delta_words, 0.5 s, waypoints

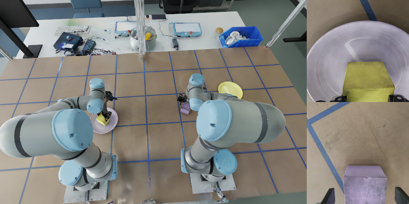R 233 983 532, 0 100 1, 93 1 -38, 87. L -344 987 440, -12 96 -25, 90 0 -43, 51. Camera 1038, 0 87 50, 100 0 0

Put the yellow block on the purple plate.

R down 14 near 1 tipaway 0 L down 4 close 40
